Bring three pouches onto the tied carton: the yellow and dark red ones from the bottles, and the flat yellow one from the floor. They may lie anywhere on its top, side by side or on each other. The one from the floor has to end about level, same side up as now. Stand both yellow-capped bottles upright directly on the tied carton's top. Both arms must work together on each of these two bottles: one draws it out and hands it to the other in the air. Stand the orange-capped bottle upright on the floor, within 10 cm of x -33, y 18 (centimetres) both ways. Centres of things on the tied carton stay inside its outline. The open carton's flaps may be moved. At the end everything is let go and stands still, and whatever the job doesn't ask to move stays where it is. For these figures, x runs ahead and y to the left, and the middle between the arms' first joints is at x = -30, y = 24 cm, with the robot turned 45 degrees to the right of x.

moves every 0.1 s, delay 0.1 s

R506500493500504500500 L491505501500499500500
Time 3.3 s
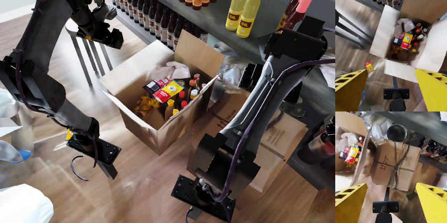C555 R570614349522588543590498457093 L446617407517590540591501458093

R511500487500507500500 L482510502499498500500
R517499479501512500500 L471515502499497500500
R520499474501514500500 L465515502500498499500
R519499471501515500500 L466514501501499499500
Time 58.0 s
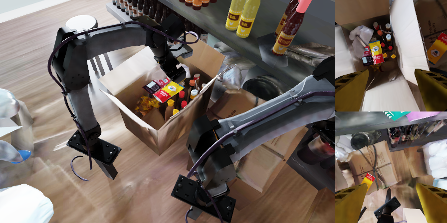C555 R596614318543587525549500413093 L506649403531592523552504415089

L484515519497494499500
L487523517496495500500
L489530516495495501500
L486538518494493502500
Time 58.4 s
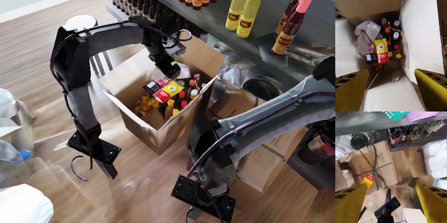C555 R596614318543587525549500413093 L500654410527593524559504419089

L489531514495495501500
L491532511495495501500
L493534510495495502500
L491541512494494503500
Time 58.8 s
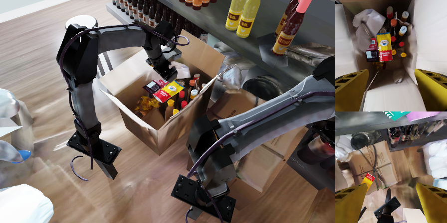C555 R596614318543587525549500413093 L497664415522595522563503423089

L491535508495495502500
L490536507495495502500
L492536507496495501500
L492543509496494502500
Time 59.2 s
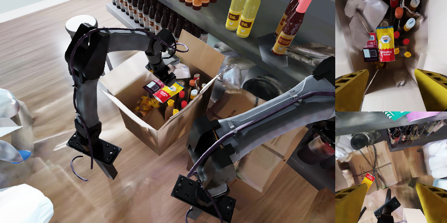C555 R596614318543587525549500413093 L495675418518597518566502425089

L492537506496495502500
L493537504497495501500
L495534503499495500500
L495535503499496500500
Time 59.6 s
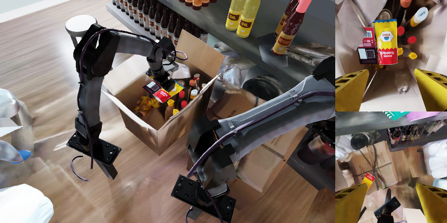C555 R596614318543587525549500413093 L494686419515598515567501426089

L494534502498496500500
L494525503499496500500
L494520503499496499500
L494517502499496499500
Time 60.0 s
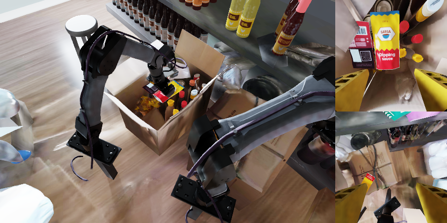C555 R596614318543587525549500413093 L494695420514598515567501426089

L494517500499496500500
L493517498498496500500
L493516497498496500500
L493515497498497500500
